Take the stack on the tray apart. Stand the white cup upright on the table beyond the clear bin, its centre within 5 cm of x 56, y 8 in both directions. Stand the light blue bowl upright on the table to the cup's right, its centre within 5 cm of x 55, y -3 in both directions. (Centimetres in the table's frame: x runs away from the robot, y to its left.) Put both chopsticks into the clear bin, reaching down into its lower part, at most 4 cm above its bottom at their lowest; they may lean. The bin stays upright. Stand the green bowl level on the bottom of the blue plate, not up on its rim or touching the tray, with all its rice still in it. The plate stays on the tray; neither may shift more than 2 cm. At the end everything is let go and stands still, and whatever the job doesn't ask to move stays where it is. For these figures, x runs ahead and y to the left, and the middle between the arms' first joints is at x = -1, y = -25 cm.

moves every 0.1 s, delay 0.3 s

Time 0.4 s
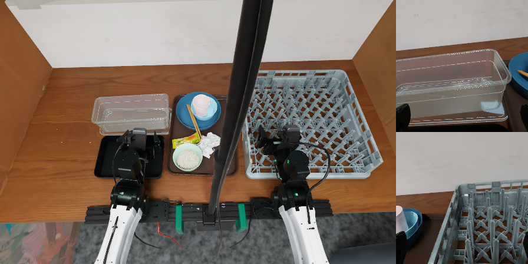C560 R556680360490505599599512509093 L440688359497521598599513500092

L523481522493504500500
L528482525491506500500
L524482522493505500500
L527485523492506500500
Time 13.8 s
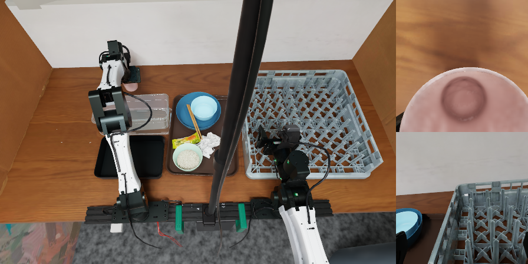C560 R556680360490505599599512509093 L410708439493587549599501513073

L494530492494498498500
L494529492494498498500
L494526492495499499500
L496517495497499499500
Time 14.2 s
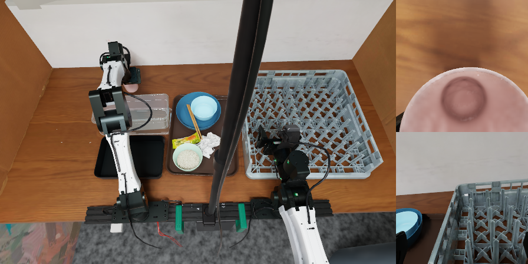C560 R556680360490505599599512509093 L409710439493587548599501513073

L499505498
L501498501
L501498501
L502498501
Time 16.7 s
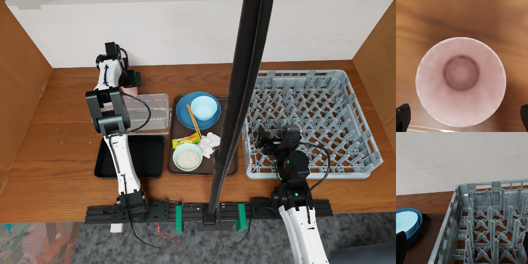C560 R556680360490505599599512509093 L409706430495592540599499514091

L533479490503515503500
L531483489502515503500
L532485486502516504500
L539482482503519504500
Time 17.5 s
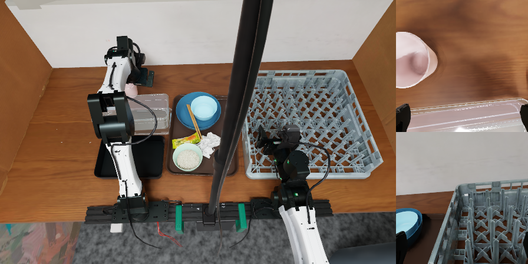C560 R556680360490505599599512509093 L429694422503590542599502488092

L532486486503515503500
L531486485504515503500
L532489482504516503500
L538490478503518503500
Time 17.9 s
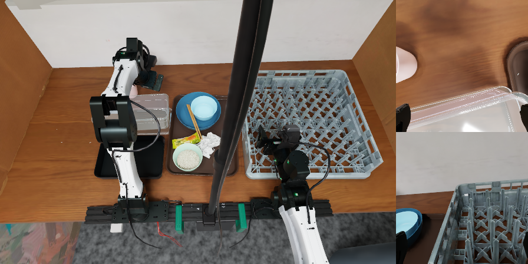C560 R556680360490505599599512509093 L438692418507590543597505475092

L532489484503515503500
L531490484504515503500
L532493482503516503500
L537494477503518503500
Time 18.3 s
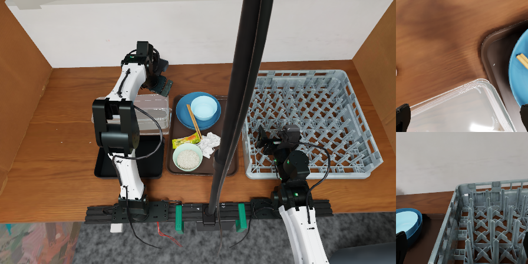C560 R556680360490505599599512509093 L450691412512590542591507460092

L530493483503515502500
L530494483504515502460
L532497482504516503460
L538499477503518503463
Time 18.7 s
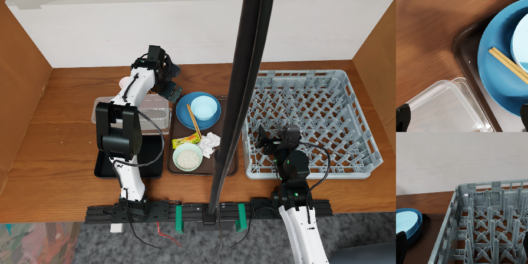C560 R556680360490505599599512509093 L460692406516590540584508447092

L530497482503515503481
L528498483503514502491
L530500482504515502500
L536503478503517503500
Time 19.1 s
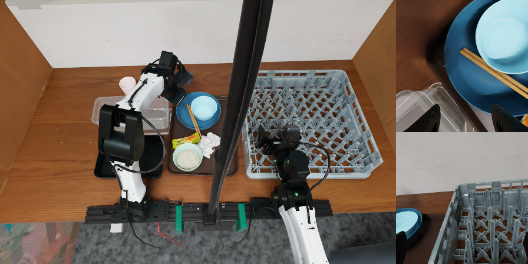C560 R556680360490505599599512509093 L471694400520590538575510435039

L529501482503514503500
L528503484503514502500
L529506485504514502500
L531508483503515503500
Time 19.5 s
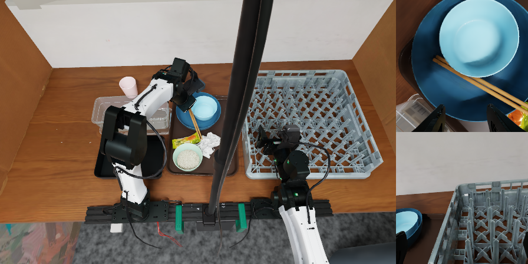C560 R556680360490505599599512509093 L481697395524591535565512425034

L527507484503513503500
L519510492503509502500
L513514498502506503500
L510516500501505503500
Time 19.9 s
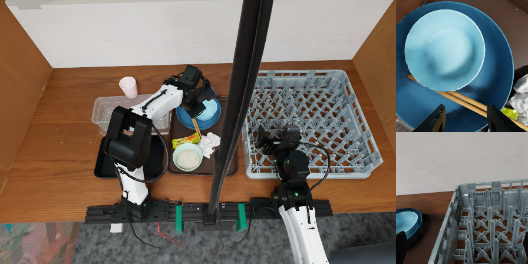C560 R556680360490505599599512509093 L491700390528590533555513417034

L508518501500505503500
L507519500499504504500
L506517499499504504500
L507515499500504503500
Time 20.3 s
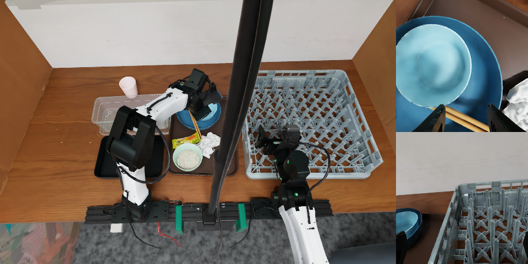C560 R556680360490505599599512509093 L496702389530589534550515415034

L506513500501504503500
L505514500500503503500
L504514499500503503500
L503512499500503503500
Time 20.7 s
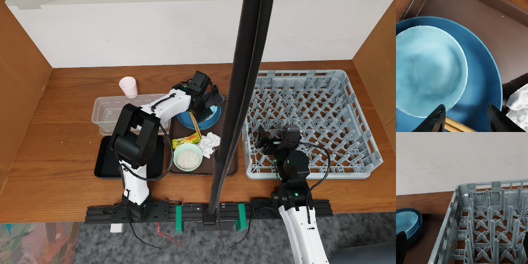C560 R556680360490505599599512509093 L498705389530589533549515414034

L502509498500503503500
L502507499500502503500
L502507499500502503500
L502507499500502503500
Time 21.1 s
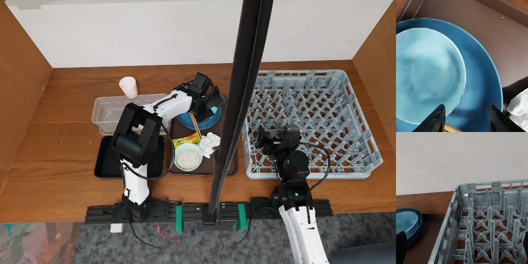C560 R556680360490505599599512509093 L499707390531589533548515414034

L501506499500502503500
L500503501
hold
hold
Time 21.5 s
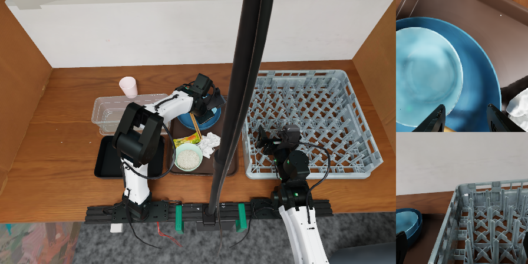C560 R556680360490505599599512509093 L499709389530590532547516413034

L500498501
L501497501
L501497501
L501497501
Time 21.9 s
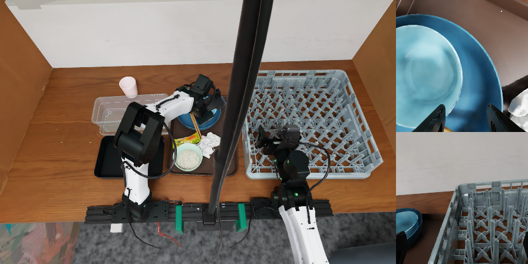C560 R556680360490505599599512509093 L499710389528590532546516413034

L501497501
L501497501
L501497501
L501497501
L501497501
L501498501
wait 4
L500506503
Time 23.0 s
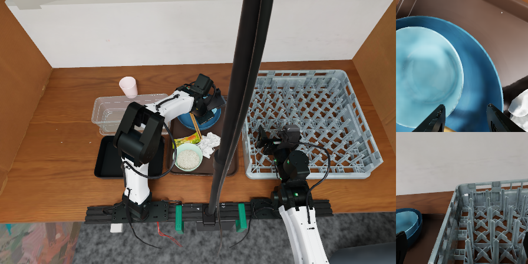C560 R556680360490505599599512509093 L499709389528590532546517413034

L501511505
L504524510
L506535514
L506536511
L507530508
L505517506
L505509505
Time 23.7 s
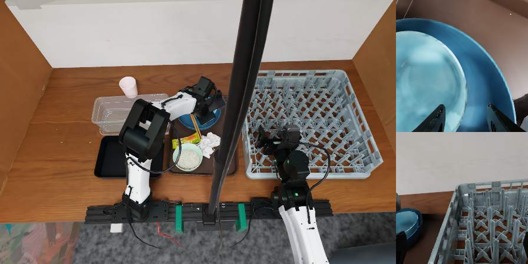C560 R556680360490505599599512509093 L501717392529590532546517413034

L503504504501500499495
L503502504501500499495
L502502503501499499490
L501502502500499499490
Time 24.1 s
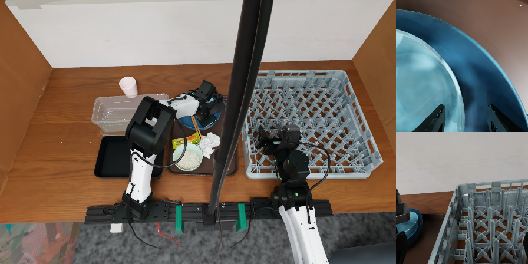C560 R556680360490505599599512509093 L502723393528591531545516412034

L501503502500499500490
L501503502500499500490
L501503501500500500491
L500502500500500500493
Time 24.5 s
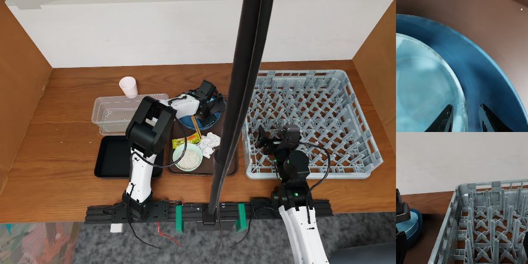C560 R556680360490505599599512509093 L502722394528590532545516412020

L500502499500500500494
L500502499499500500495
L501499500500500500495
L502495502500500499495
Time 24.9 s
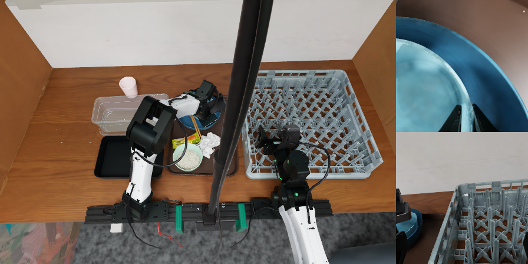C560 R556680360490505599599512509093 L503723395529590532546517413007

L503483503500500499495
L504471504500500499505
L504460504
L504453504502500498500
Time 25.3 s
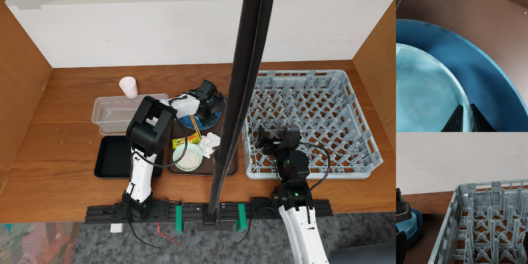C560 R556680360490505599599512509093 L503722395528590532546517413005

L503456503502500497500
L505457505504500496500
L505463505505500496500
L503469503505500496500
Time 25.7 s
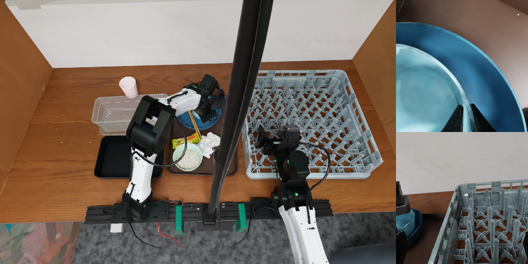C560 R556680360490505599599512509093 L502717395525593528545514412005

L503473502504500496500
L502474502504500496500
L502475502504500496500
L502475502504500496500
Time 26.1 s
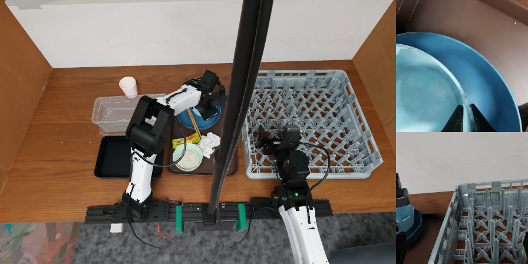C560 R556680360490505599599512509093 L503713396526592528545514412005

L502478502504500497500
L501486501
L500496500
hold
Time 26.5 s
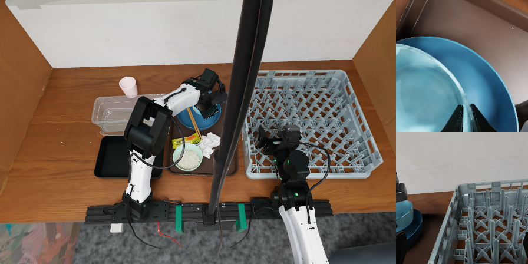C560 R556680360490505599599512509093 L503709396528591531546516412005

L500502499
L500502499
L500502500
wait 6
L497501504500498500500
L494500509500496500500
L486498521500490500500
L479497532500485500500
L478502529499486501500
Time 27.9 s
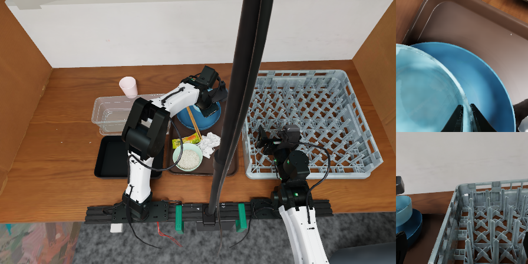C560 R556680360490505599599512509093 L504706396529590532546517413005

L473508531498484502500
L471509532497483503500
L471507535498482502500
L466507538499480502500
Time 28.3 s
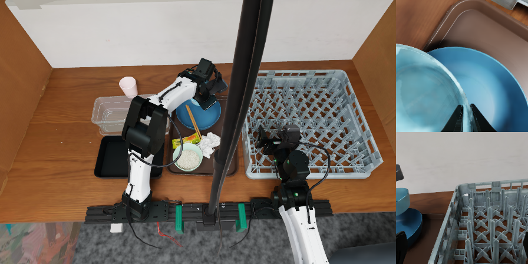C560 R556680360490505599599512509093 L500702403527589536555517418005

L464507538499479502500
L465509534499480503500
L463511533499479503500
L461512533499478503500
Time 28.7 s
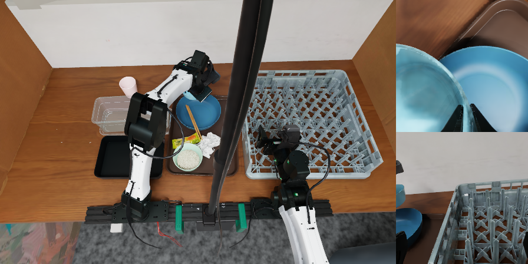C560 R556680360490505599599512509093 L493701413521590539568515428005

L462513530499480503500
L458515529499479503500
L456516528498479502500
L457516526498480502500
